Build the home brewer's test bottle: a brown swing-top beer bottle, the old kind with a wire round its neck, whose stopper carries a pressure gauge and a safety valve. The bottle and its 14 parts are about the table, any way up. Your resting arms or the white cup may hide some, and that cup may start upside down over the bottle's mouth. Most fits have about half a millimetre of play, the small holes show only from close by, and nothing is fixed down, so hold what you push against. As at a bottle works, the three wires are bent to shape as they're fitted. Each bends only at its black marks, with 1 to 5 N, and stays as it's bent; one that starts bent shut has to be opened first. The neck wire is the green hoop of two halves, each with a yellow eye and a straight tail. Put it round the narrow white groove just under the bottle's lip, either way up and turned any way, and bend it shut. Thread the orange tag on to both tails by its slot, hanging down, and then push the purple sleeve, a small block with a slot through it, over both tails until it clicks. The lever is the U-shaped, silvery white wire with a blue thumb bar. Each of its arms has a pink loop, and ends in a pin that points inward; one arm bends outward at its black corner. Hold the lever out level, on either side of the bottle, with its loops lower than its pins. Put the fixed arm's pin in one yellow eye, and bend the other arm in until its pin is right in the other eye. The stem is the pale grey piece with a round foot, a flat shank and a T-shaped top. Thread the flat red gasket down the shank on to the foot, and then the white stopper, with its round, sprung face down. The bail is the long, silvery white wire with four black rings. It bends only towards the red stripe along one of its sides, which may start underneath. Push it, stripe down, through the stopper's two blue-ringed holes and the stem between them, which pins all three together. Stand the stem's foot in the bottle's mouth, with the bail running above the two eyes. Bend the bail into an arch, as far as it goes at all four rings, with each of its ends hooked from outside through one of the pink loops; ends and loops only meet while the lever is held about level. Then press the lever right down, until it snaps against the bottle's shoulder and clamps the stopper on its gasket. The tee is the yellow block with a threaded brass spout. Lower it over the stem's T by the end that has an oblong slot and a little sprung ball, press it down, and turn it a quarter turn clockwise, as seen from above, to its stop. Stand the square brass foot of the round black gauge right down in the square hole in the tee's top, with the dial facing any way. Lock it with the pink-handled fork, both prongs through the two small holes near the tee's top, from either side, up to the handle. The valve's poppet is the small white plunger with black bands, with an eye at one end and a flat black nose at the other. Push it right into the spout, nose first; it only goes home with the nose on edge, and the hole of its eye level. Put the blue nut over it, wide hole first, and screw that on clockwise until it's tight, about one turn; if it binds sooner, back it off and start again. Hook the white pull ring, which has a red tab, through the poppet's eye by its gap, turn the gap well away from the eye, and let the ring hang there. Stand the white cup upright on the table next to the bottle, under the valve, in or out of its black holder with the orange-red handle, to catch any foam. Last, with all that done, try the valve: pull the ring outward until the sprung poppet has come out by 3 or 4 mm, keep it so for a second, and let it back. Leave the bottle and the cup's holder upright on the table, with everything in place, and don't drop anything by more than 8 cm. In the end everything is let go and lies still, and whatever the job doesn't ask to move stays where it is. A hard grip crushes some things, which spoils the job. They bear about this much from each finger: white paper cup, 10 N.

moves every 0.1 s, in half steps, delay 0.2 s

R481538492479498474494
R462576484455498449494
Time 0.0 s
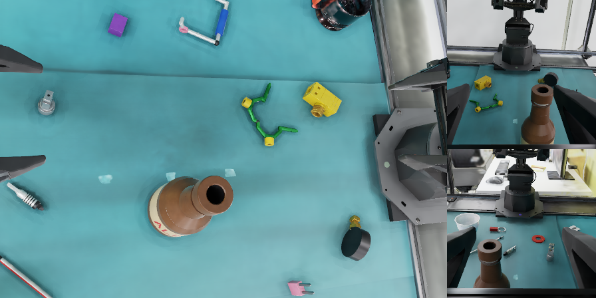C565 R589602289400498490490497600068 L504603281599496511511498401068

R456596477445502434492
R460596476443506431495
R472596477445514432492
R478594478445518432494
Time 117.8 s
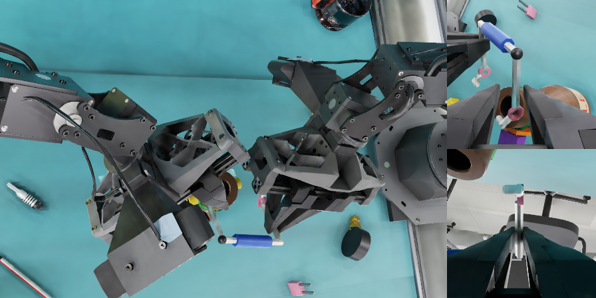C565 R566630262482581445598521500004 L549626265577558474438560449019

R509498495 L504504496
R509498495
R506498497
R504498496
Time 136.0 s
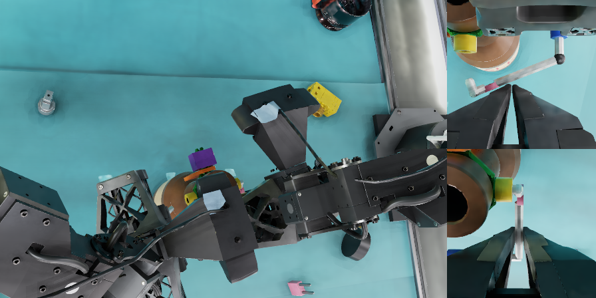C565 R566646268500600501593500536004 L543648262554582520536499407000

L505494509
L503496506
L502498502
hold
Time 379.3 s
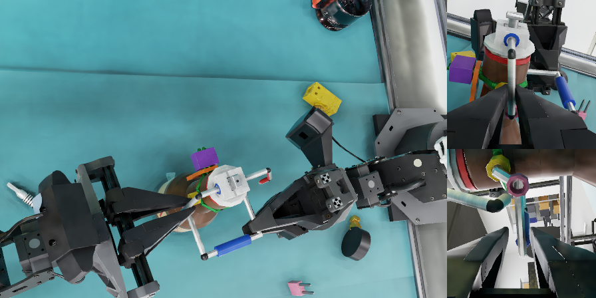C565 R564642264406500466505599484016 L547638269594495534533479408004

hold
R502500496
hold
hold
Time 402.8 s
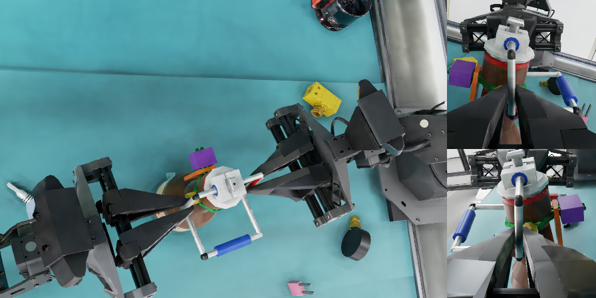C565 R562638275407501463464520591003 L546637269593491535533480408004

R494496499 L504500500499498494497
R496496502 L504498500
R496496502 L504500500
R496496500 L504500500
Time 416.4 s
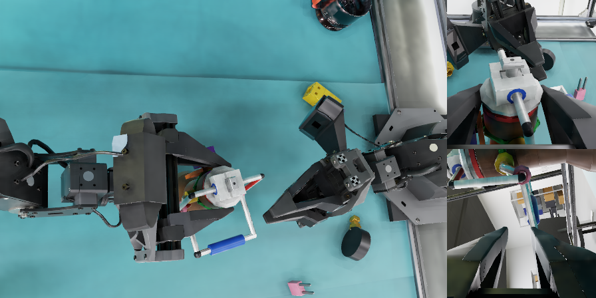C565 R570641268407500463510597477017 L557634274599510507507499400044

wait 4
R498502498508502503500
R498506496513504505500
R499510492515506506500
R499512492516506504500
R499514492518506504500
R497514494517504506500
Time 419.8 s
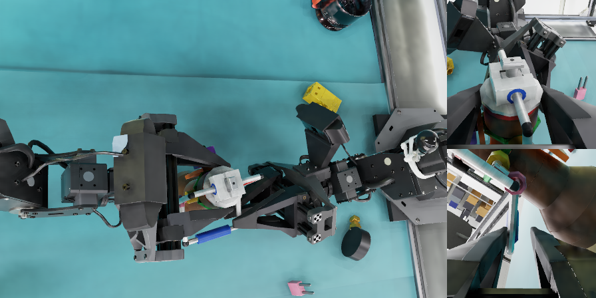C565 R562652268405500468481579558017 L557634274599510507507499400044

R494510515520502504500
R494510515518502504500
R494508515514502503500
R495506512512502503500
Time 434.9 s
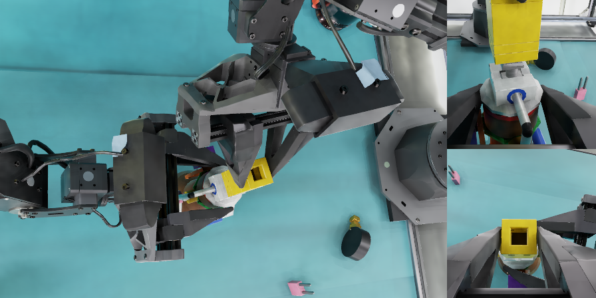C565 R554614272521571433405499469025 L557634274599510507507499400044

R502506500
R502504500
R502506500
R504504500
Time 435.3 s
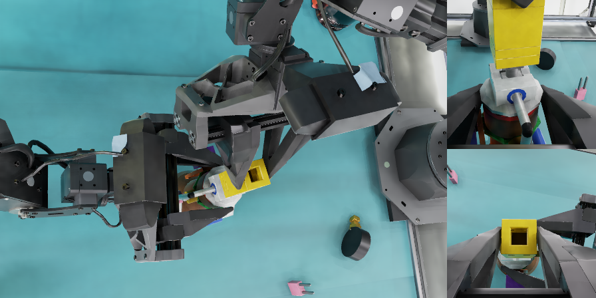C565 R553615272521572434405499469025 L557634274599510507507499400044

R504504502
hold
hold
hold
hold
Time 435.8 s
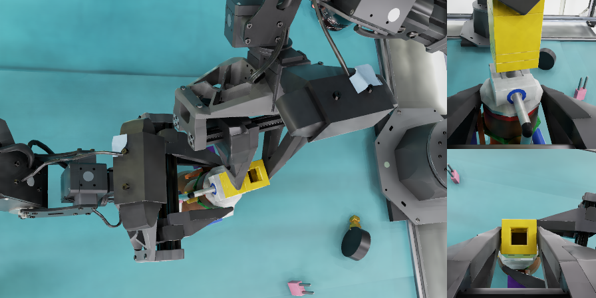C565 R554616272521572434405500470025 L557634274599510507507499400044

hold
hold
R500496502
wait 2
R500498502
hold
R500502502
R500502502
R500504502
R500504502
R500506502
R502502502
R500502502
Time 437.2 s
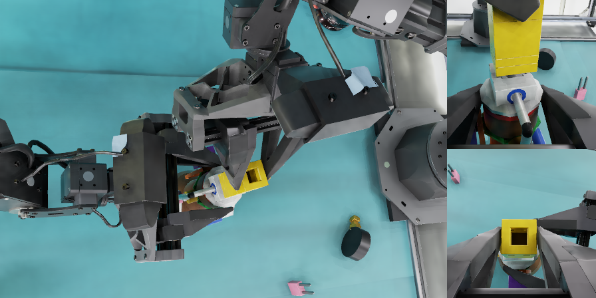C565 R554617272522572434405501470025 L557634274599510507507499400044

hold
hold
hold
hold
hold
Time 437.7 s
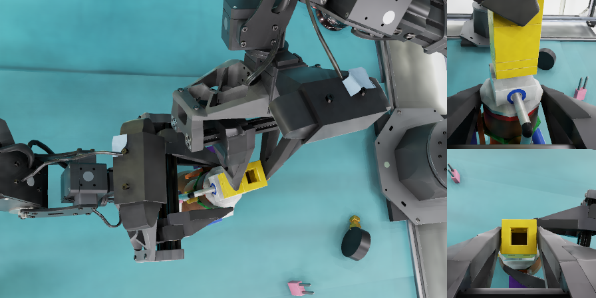C565 R554617272522572434405501470025 L557634274599510507507499400044

R500504502
R500508502
R502512502
R502512502
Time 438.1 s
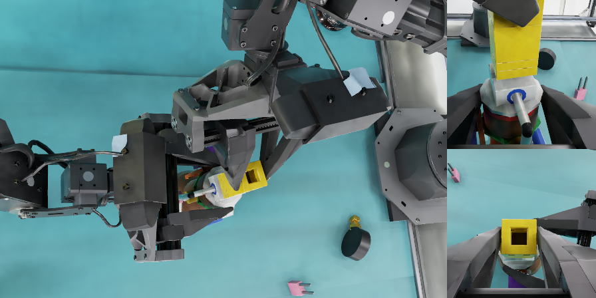C565 R554617272522572434405501469025 L557634274599510507507499400044

R502508502
R500504502
R500504502
R500504502
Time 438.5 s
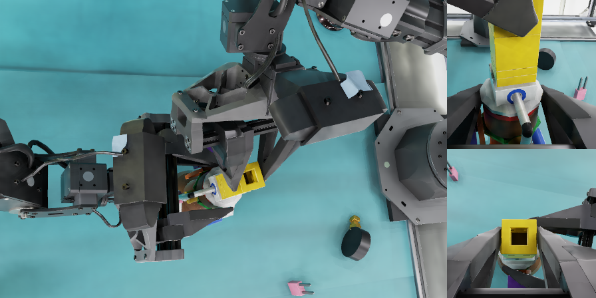C565 R554619272521572434405500469025 L557634274599510507507499400044

R500504502
R500504502
R500504502
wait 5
R498502500502508500490
R498504500502518498490
R498504502502534498490
R496502502500544500490
R496504502500550500490
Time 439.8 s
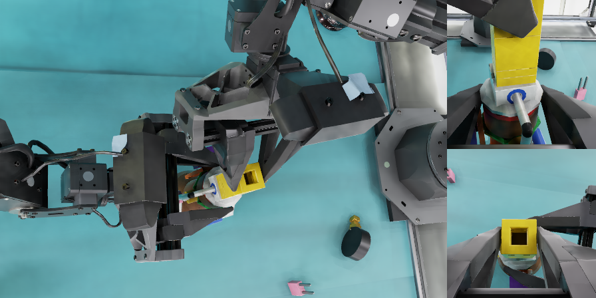C565 R554619272515572433402500478025 L557634274599510507507499400044

R496504502500552498490
R496504502500552498490
R494504503500552500490
R496504504500552500490
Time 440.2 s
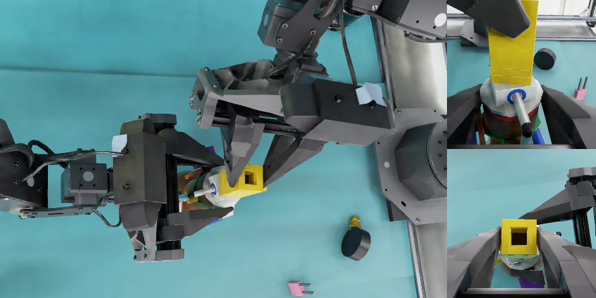C565 R554619271496573431400500505025 L557634274599510507507499400044

R494504503500552500490
R496504502500552500490
R496504500500550500490
R496504500500548500490
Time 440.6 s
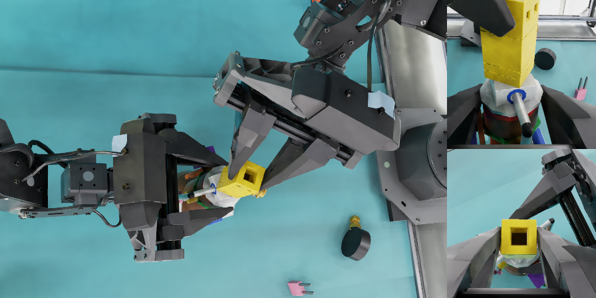C565 R553619272474573436407500537025 L557634274599510507508499400044

R496506500500550500490
R496504500502550500490
R494504501502550500490
R496506502502548500490
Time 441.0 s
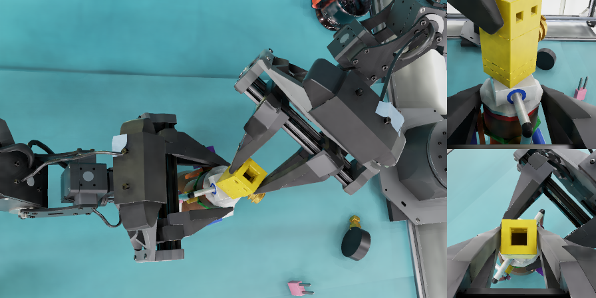C565 R552619273456573447424500565025 L557634274599510507508499400044

R496506502502548502490
R496506502504548502490
R496504502504546500490
R496504502504546500490
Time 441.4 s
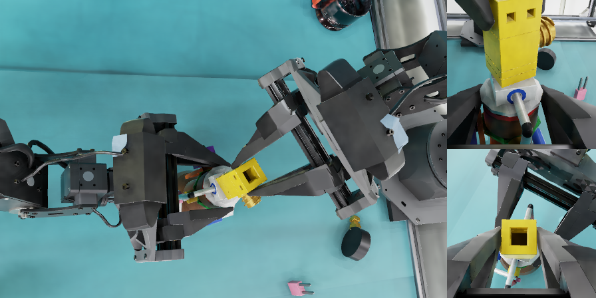C565 R552619273441573464449501586025 L557634274599510507508499400044

R496504502506544501490
R498504500506526503490
R498502500506508503490
R498504500
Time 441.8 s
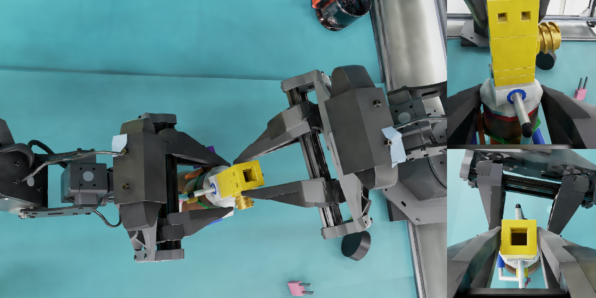C565 R551619274433573483476501597025 L557634274599510507507499400044

R498504500
hold
R498504500
hold
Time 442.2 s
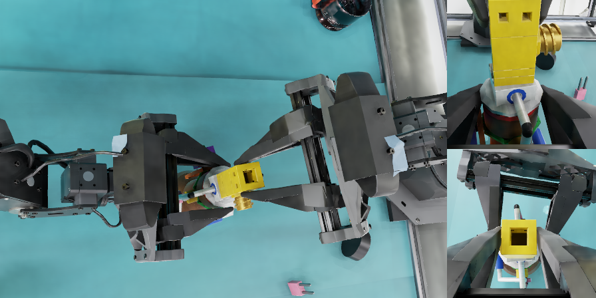C565 R551619274432572485478499598026 L557634274599510507507499400044

R498504500
R498504502
R498504500
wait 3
L500502500500500500514
L500500500500500500514
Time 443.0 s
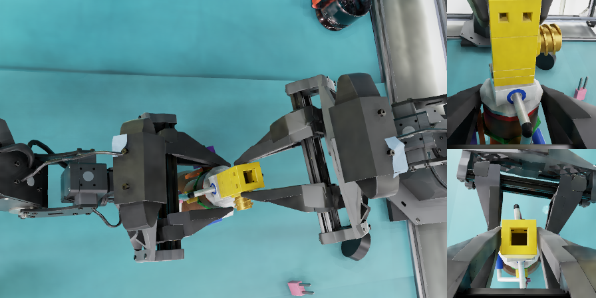C565 R551619274432572486478499598026 L557634274599510507507499400044

L500502500500500500512
L500504500
hold
hold
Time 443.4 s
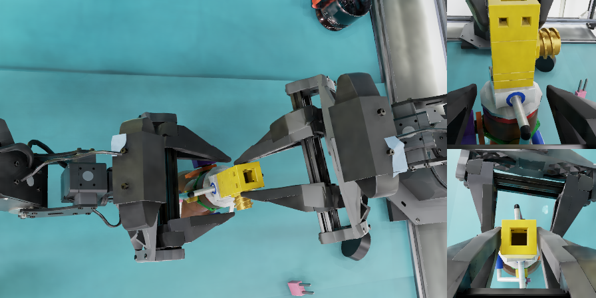C565 R551619274432572486478499598026 L557633274599509507507499400056

L500504500
L482502500
L470500499
L464500498
L474500497
L476504499
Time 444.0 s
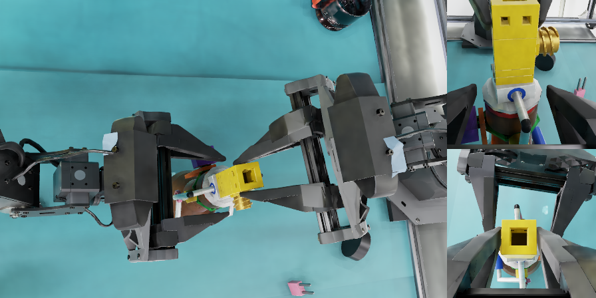C565 R551619274432572486478499598026 L553633274599509507507499400056

L478504500
L476506501
L478506500
L478506500
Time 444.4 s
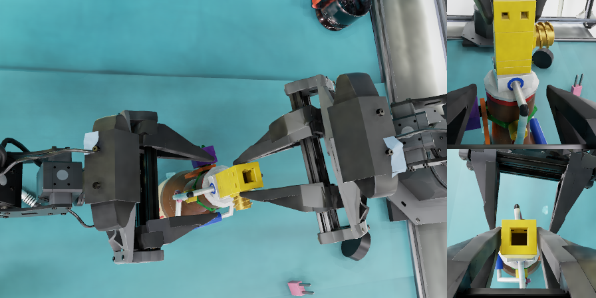C565 R551619274432572486478499598026 L551632274599509507507499400056

L478506500
L482506500
L488508501
L492508501
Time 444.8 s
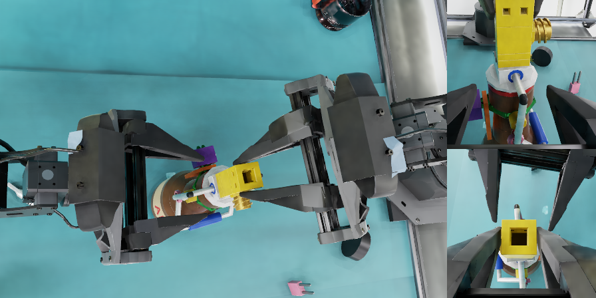C565 R551619274432572486478499598026 L548632273599509507507499400056

L494508501
L494508501
L494510501
L496508502
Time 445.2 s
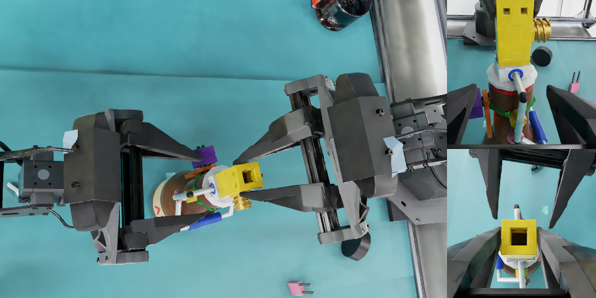C565 R551619274432572486478499598026 L547632273599509507507499400056

L498504502
hold
hold
hold
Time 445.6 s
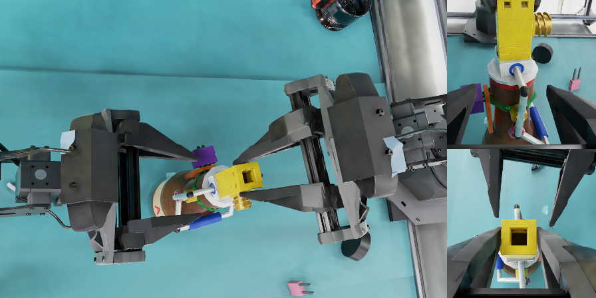C565 R551619274432572486478499598026 L546633274599509507507499400056

hold
R500496500500502500490
R500494500500506498490
R500494500500520498490
R500494502500534500490
R502496498502542500490
R502496496504544500490
R503496494504544500490
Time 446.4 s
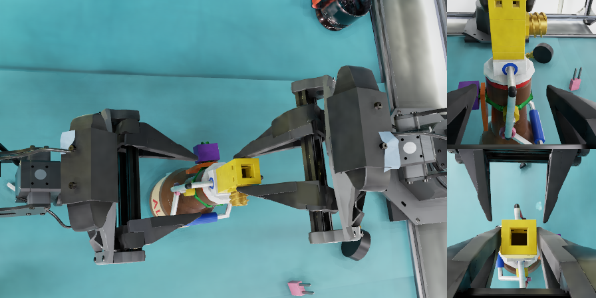C565 R551619275432573496495501600026 L546633274599510507507499400056

R503496492504544500490
R501496492504546500490
R503496494504546500490
R502494496502544502490
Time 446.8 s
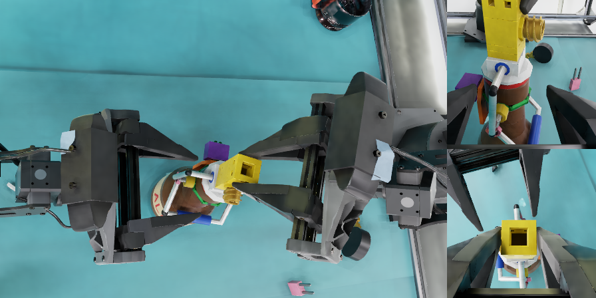C565 R551619276434573518526500597025 L546633274599510507507499400056

R502494496502540502490
R502498496502526500490
R503500494502512500490
R502500496
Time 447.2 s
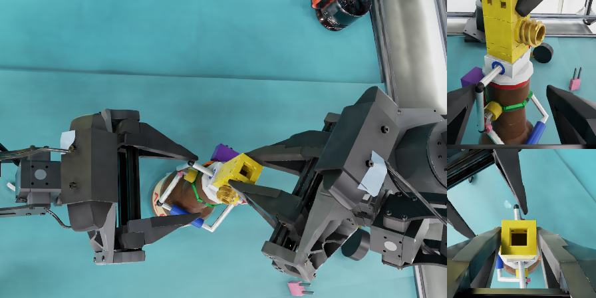C565 R551619276441573535550499586025 L546633274599510507507499400057

R502500496
R502500496
R502500496
R502500496
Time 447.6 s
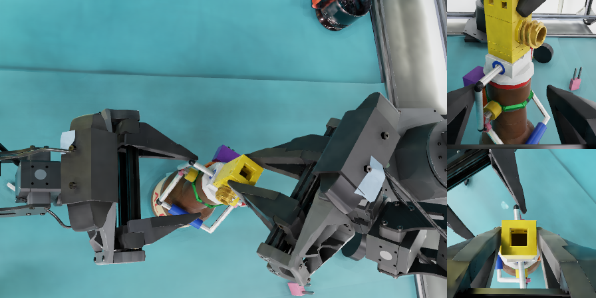C565 R551619276443573538553498585026 L546633274599510507507499400057

R502500496
hold
R500500496
hold
hold
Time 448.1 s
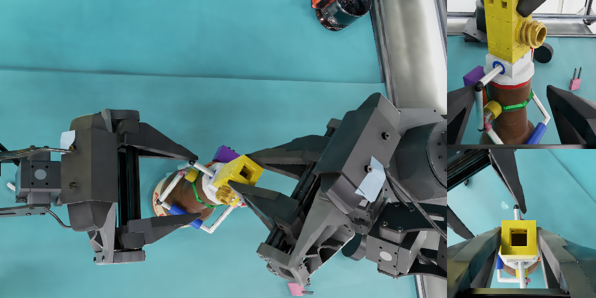C565 R551619276443573538554498584026 L546633274599510507507499400057

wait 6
R500500498498500502514
R500500498498500500511
R500500500500500500509
R500498504
hold
hold
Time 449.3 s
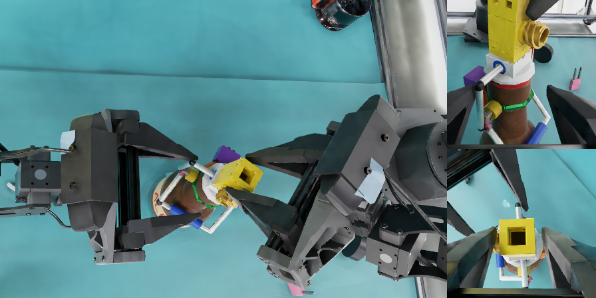C565 R551619276443573537554499584035 L546633274599510507507499400057

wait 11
R519478490 L476498499
R538458480 L450496497
R556456484 L458496495
R561462491498496502500 L480496496
R563494495503486492500 L492502499
R561522491506476481500 L496504500
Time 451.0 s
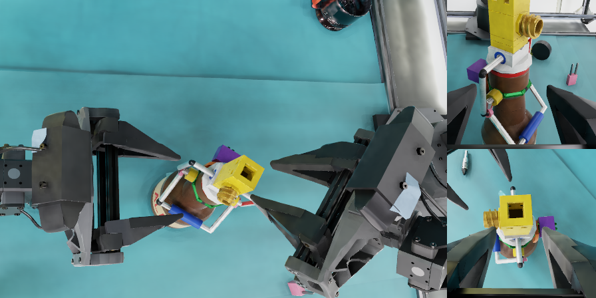C565 R558615273444573538553497584036 L541632273599509507507499400057

R573558478514456465500
R584580469519442454500
R599600460520426444500
R609610455521414438500
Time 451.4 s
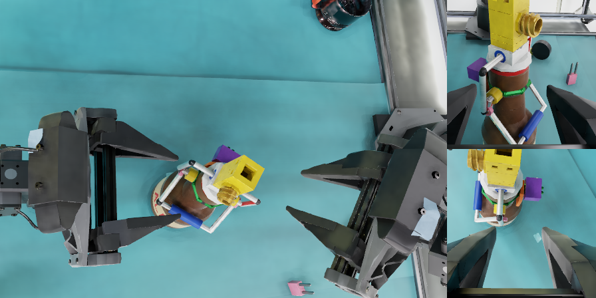C565 R570622272450580533535483592036 L540632273599509507507499400057

R609602459516416443500
R604592467512424449500
R601580475505428452500
R605578477503428452500
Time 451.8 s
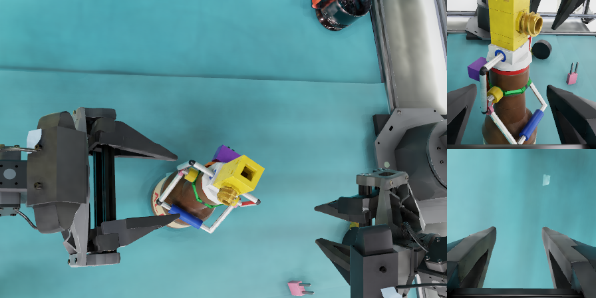C565 R589641265468592524475468591036 L540632273599509507507499400057

R606572483501428454500
R612570486499426456500
R616564490495426455500
R617564495491426455500
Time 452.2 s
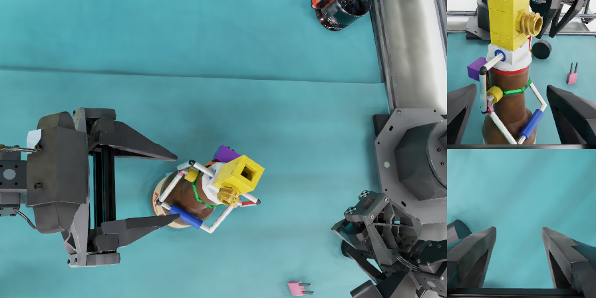C565 R607655262487598517427479566036 L540632273599509507507499400057

R577540496493456471500
R537516496495484487500
R511504495
R504502496
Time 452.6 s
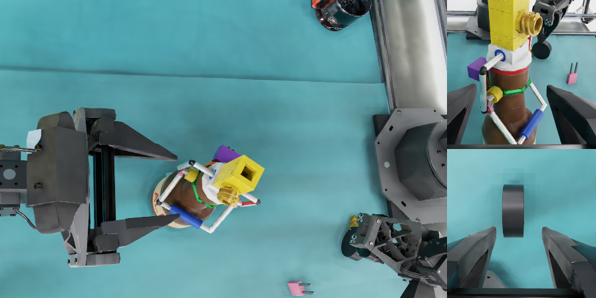C565 R624664261504599513406499534036 L540632273599509507507499400057

R505502494
R502500496
hold
hold
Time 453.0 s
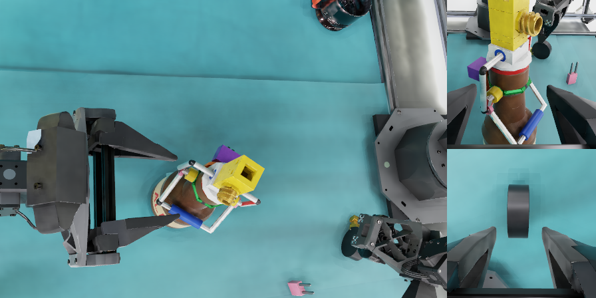C565 R624665261504599512406500533036 L540632273599509507507499400057

hold
hold
R500516500
R500528502500502502500
R501534506
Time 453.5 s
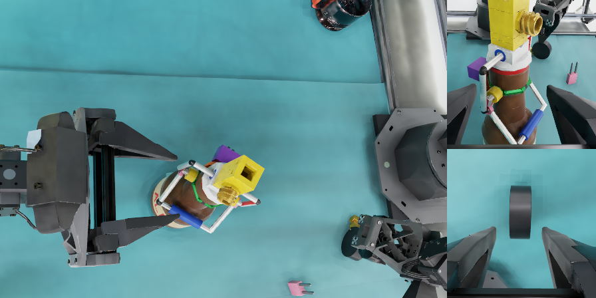C565 R625665261505599512406501533036 L540632273599509507507499400057

R501530506
R501526506
R501520506
R501518506
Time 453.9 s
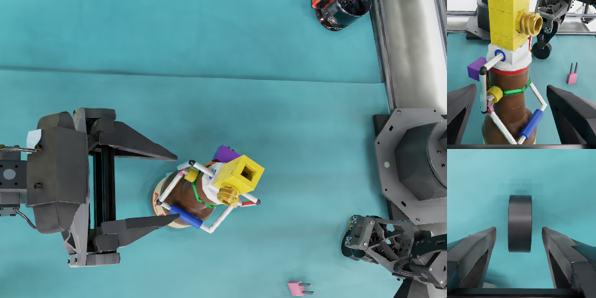C565 R625669261504599511406500533036 L540632273599509507507499400057

R499520506
R499520506
R499520506
R502514504
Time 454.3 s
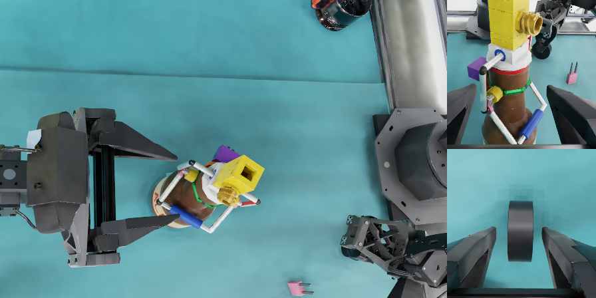C565 R625672261504599511405500532036 L540632273599509507507499400057

R500508504
R501506506
R501504506
R499504506
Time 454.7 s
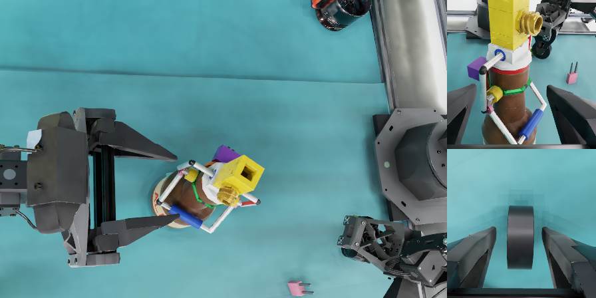C565 R625674261504599511405500533036 L540632273599510507507499400057

R500504504
R500504504
R500502504
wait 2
R498500502500502500464
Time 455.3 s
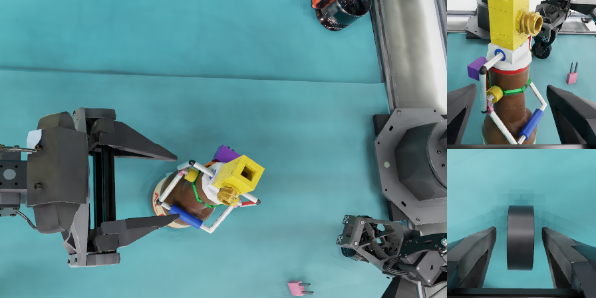C565 R625674262504599512406500533036 L540632273599510507507499400057

R498500500498502500464
R500500500498502500478
R500500500500500502483
R500500500500500502483
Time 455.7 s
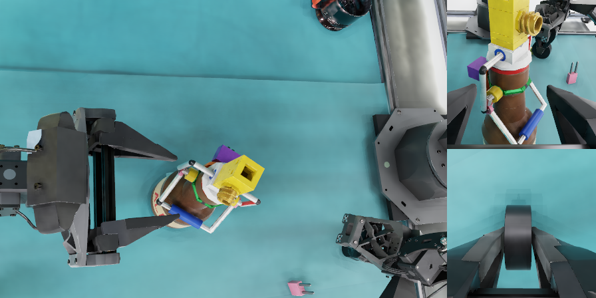C565 R625674262504599511406500534017 L540632273599510507507499400057

R500500498500500500483
hold
hold
hold
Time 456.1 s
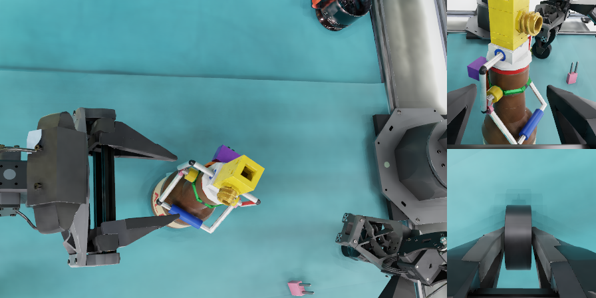C565 R625674262504599511406500535017 L540632273599510507507499400057

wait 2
R496478500500502502490 L478472502
R490454499 L458448501
R460434494502518514490 L472422501501498494500
R429426486503532525490 L496414500501498488500
R395416487504548539490 L532408499500498484500
R373408488503558549490 L556394500500496478500
